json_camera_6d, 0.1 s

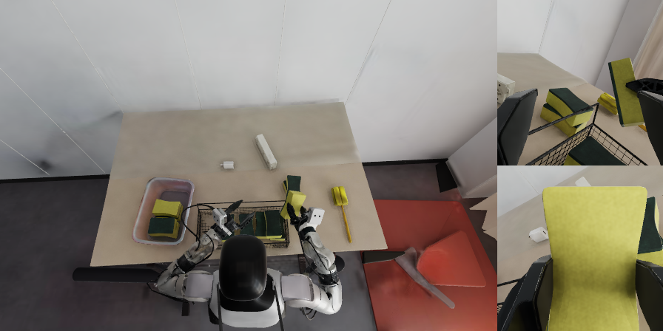R 173 154 999, -26 -65 71, 87 16 46, 51. L -9 155 969, 73 -65 19, 59 48 -64, 69. Camera 1110, -2 -50 -86
{"right": {"position": [0.173, 0.154, 0.999], "rotation": [0.417, -0.743, -0.523, 0.871, 0.162, 0.464], "gripper": 0.051}, "left": {"position": [-0.009, 0.155, 0.969], "rotation": [-0.331, -0.584, -0.741, 0.593, 0.483, -0.645], "gripper": 0.069}}

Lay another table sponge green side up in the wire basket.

{"right": {"position": [0.139, 0.144, 0.985], "rotation": [0.499, -0.699, -0.512, 0.807, 0.161, 0.568], "gripper": 0.035}, "left": {"position": [-0.009, 0.155, 0.969], "rotation": [-0.331, -0.584, -0.741, 0.592, 0.483, -0.645], "gripper": 0.068}}
